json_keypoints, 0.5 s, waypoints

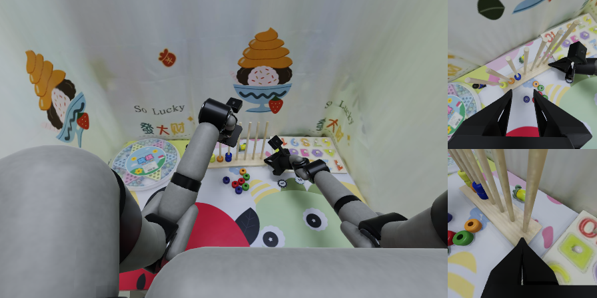R 617 -115 23, 55 58 -60, 73 -69 0, 0. L 574 45 197, 53 -23 -82, -44 -90 -3, 39. Base. Camera 64 58 674, 69 1 -72, 1 -100 0
{"right": {"points": [551.2, -184.1, 95.2, 610.1, -108.0, 22.8, 624.6, -121.7, 22.9]}, "left": {"points": [510.5, 73.1, 295.4, 560.8, 18.5, 196.6, 586.9, 71.6, 198.2]}, "base": [0.0, 0.0, 0.000]}

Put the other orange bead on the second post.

{"right": {"points": [551.4, -184.2, 94.2, 609.1, -108.2, 20.8, 623.7, -121.9, 20.8]}, "left": {"points": [496.2, 25.5, 246.0, 556.6, -17.7, 147.1, 569.5, 41.0, 147.6]}}
